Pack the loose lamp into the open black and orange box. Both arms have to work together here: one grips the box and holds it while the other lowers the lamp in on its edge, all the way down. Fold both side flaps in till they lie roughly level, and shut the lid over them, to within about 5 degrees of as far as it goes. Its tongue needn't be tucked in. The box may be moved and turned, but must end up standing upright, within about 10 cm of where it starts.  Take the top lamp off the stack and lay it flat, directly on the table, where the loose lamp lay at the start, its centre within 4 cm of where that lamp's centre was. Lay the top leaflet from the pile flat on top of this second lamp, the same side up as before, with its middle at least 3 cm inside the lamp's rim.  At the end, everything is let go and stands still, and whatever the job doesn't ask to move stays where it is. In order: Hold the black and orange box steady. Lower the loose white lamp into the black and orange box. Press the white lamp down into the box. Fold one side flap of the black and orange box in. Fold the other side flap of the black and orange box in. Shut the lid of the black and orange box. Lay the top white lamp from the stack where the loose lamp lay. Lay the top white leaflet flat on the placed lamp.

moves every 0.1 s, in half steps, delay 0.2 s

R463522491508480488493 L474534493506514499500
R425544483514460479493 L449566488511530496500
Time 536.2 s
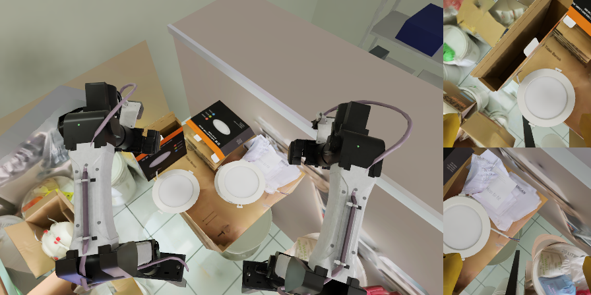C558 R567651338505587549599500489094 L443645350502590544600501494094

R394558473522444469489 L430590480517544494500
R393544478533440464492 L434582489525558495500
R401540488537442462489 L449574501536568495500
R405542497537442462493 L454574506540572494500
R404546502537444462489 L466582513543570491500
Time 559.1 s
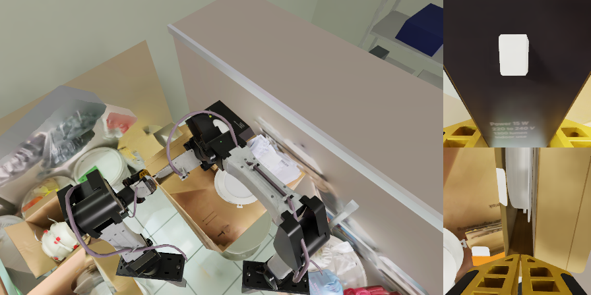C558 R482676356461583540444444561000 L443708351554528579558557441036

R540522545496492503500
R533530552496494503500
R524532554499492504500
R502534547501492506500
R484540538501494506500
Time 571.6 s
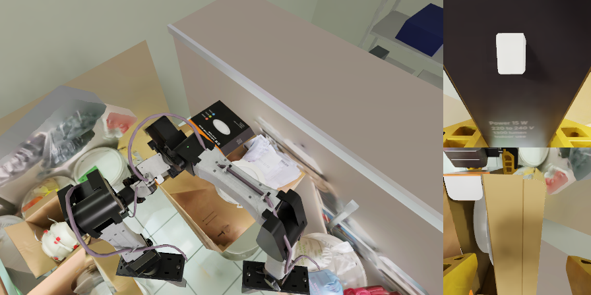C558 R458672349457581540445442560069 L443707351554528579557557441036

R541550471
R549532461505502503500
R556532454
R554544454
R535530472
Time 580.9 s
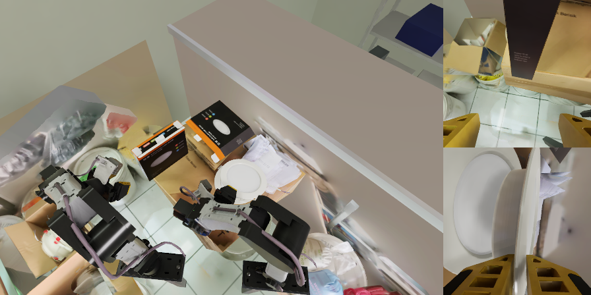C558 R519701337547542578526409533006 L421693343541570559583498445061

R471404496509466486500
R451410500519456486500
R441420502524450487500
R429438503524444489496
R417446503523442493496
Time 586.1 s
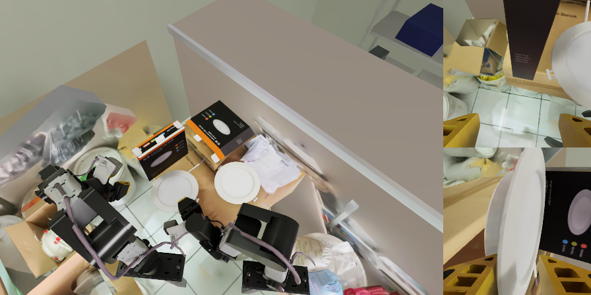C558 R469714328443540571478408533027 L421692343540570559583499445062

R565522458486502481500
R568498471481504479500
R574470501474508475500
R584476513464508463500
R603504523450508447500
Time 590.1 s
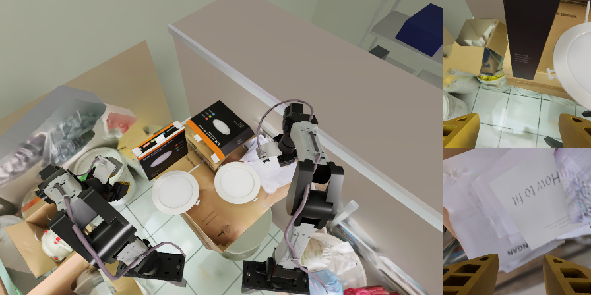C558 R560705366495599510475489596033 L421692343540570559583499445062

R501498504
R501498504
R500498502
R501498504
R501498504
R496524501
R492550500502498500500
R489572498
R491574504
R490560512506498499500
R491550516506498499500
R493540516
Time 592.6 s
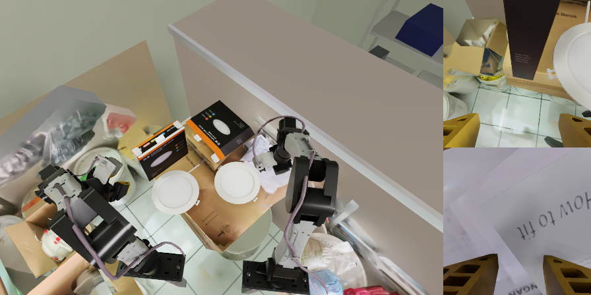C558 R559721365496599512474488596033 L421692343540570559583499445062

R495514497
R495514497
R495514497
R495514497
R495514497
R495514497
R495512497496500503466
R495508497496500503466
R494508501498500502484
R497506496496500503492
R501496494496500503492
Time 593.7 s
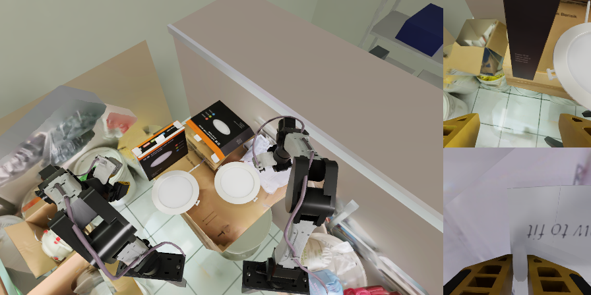C558 R559721366496599512474487596008 L421692343540570559583499445062

R504484489496500503492
R508472482
R515462476
R522450467
R530440457
R526442460
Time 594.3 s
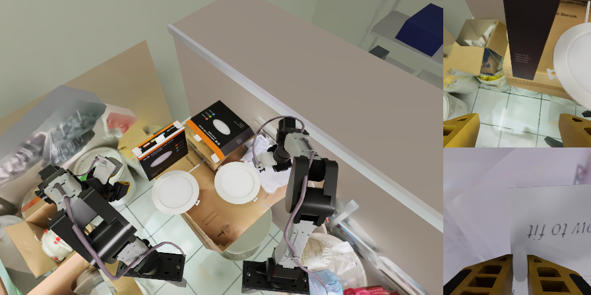C558 R559721366496599512474487596008 L421692343540570559583499445062

R517446472
R507454484
R503460487
R504462489
R504462491
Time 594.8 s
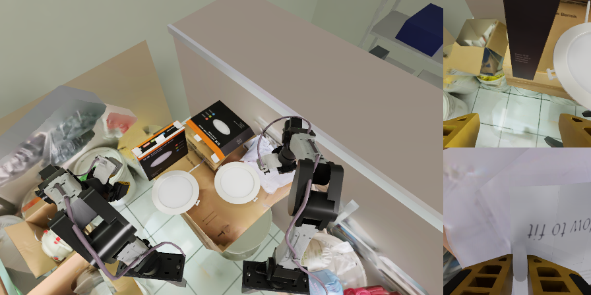C558 R562718361495600509474490596008 L421692343540570559583499445062

R505464493
R505476497
R502488500
R501498504
R501498506
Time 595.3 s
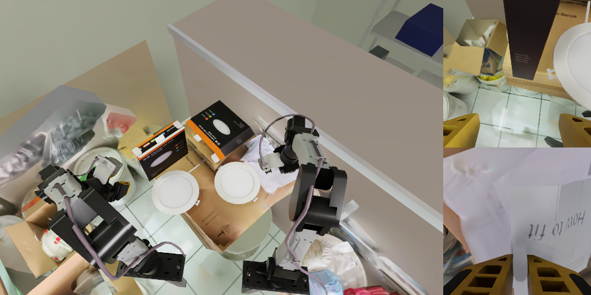C558 R563713360495599510474489596008 L421692343540570559583499445062

R502498508
R502498508
R501498506
R501500504
hold
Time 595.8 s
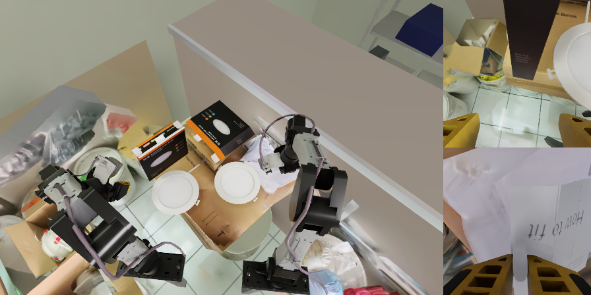C558 R563713360495599510474489596008 L421692343540570559583499445062

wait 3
R509470492
R514438481
R498408462
R475392442
R438396427500496500492
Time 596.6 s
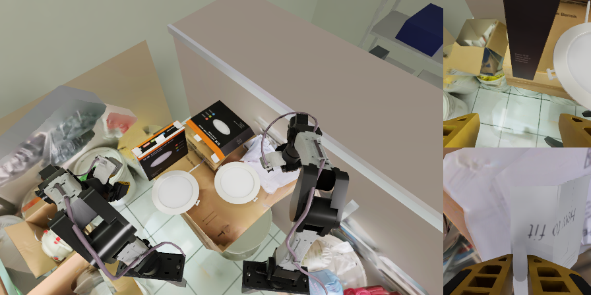C558 R564709360495599511474488596008 L421692343540570559583499445062

R412412420496494501492
R382444433496488503492
R370470444495486503492
R360492458497484505492
R355506463499482504492
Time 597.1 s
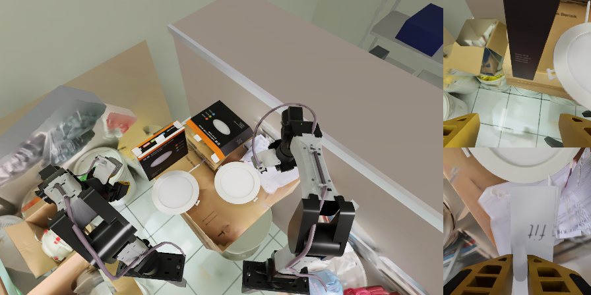C558 R550689351493598516467483593008 L421692343540570559583499445062

R355510469501482504492
R354506478505482505492
R354504486509484504492
R354504494511484506492
R351504503511484506492
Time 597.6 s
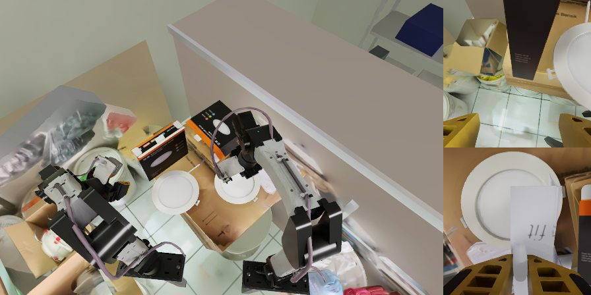C558 R518688344487598515449481584008 L421692343540570559583499445062

R350506507513484505492
R353506512513484505492
R358508516513486505492
R366510524511488506492
R371512529511490504492
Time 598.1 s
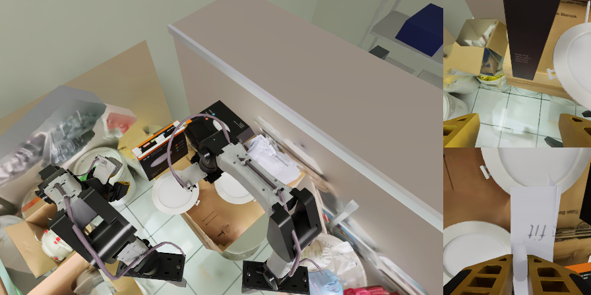C558 R488689342480597516435475572008 L421692343540570559583499445062

R376514534509490504492
R380516533509492504492
R390520529507492505492
R399524523507492503492
R441534502504494501492
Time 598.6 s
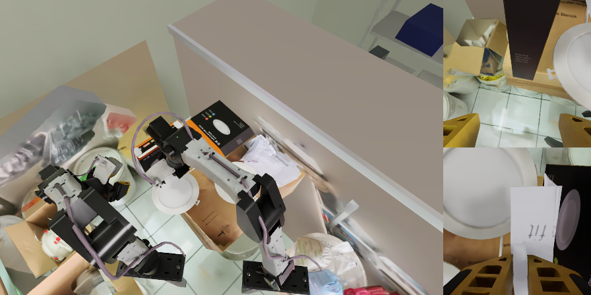C558 R462689347474595519429468563008 L421692343540570559583499445062

R478544484
R514550468
R526540466
R531516465509502506492
R530502469513502512492
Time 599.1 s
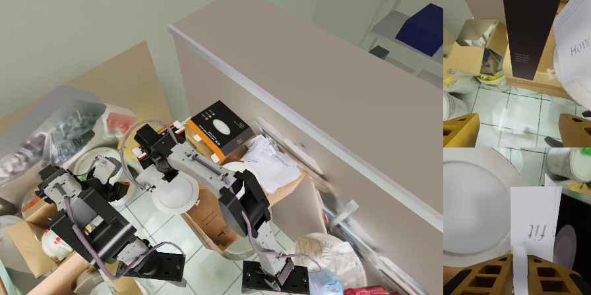C558 R455700345476596516426471560008 L421692343540570559583499445062

R529508471513504512492
R527520472512504510492
R524536477510504508492
R522542479509502506492
R513542485510502508492
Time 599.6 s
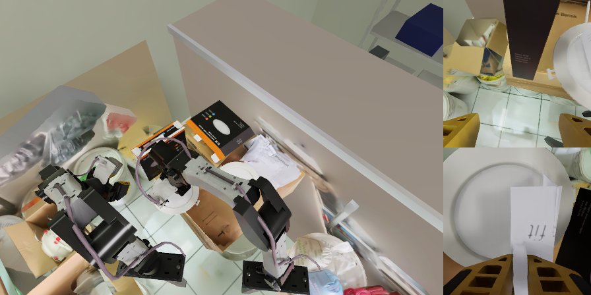C558 R465706337475595516426470560008 L421692343540570559583499445062

R508540490510502508492
R505536493510502508492
R503534495510502508492
R498518500510502508492
R493502504510502508492
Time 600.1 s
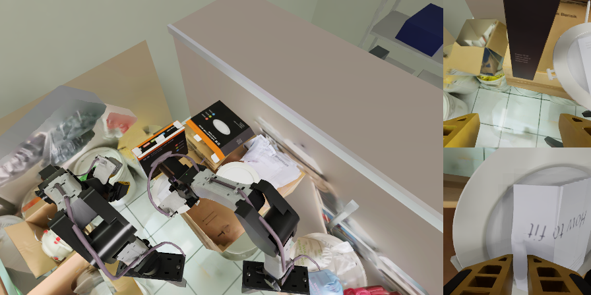C558 R471716332475595516426470560008 L421692343540570559583499445062

R491492506509502506522
R493492504507502505522
R498496500507502503518
R498496500507502503500
R498496498
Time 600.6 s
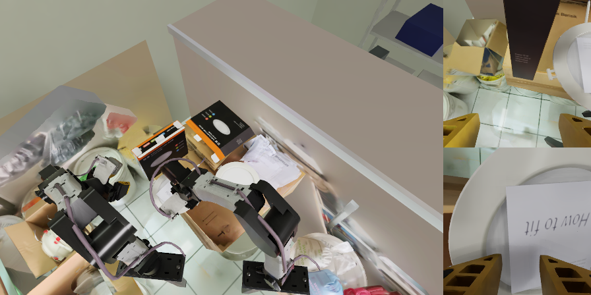C558 R470718333473595518427468560028 L421692343540570559583499445062

R498496498
hold
hold
R504480499498502500507
R507460494498500500507
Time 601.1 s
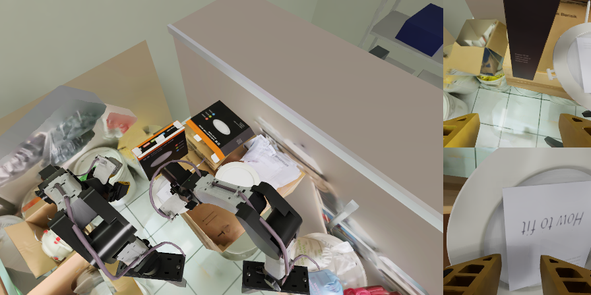C558 R470718333472594521427465559029 L421692343540570559583499445062

R512436489498500498510
R516416487500500500506
R521402483498500500508
R532402475497500496505
R538402467495500495507
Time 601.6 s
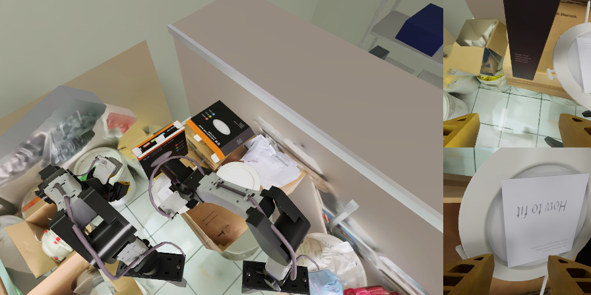C558 R471708332471593522428463559041 L421692343540570559583499445062

R544406464494500493500
R535440470494498493500
R523470481492498493500
R514498487492498491500
R507504492492498493500
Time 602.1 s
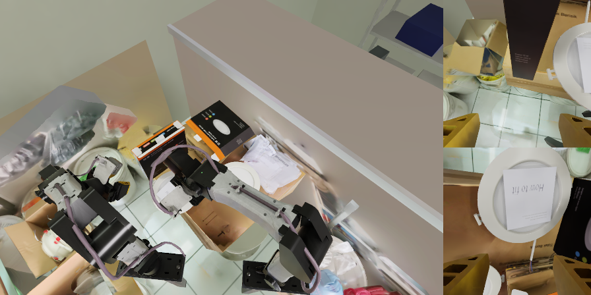C558 R476689328469592524429461559049 L421692343540570559583499445062

R502502498495498495500
hold
hold
R498508500
R500510498
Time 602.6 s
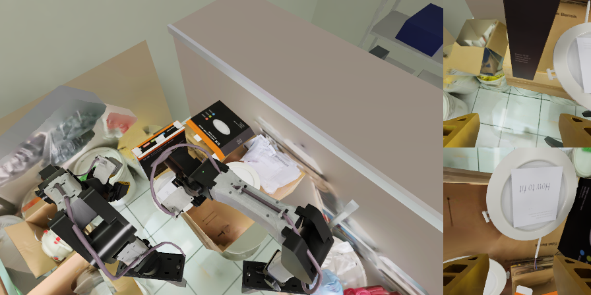C558 R478689327471593522428464560049 L421692343540570559583499445062

R500506498
hold
hold
hold
hold
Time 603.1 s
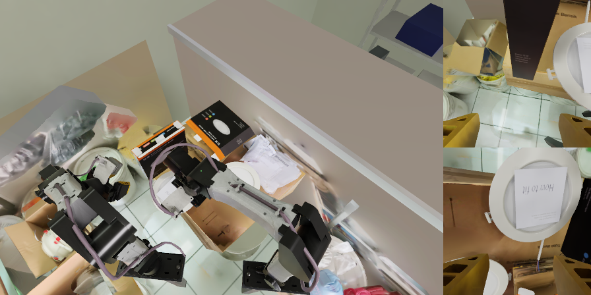C558 R478690327473594521428466560049 L421692343540570559583499445062

hold
hold
hold
hold
hold
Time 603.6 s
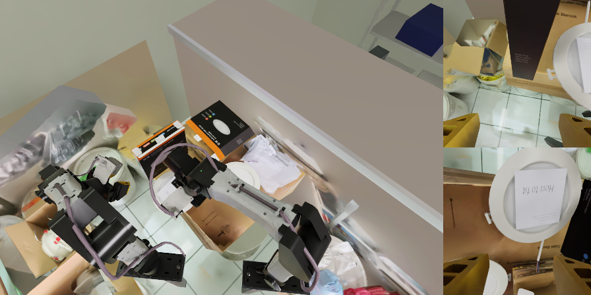C558 R478690326472594520427466560049 L421692343540570559583499445062

hold
hold
hold
hold
hold
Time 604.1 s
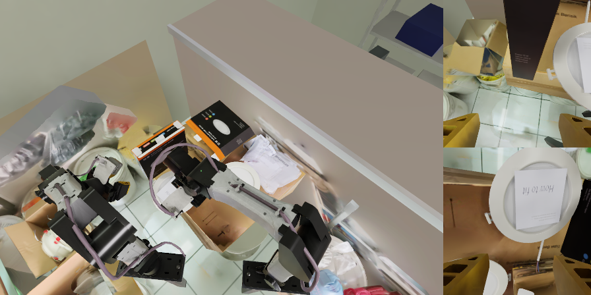C558 R478690326472594520427466560049 L421692343540570559583499445062

done
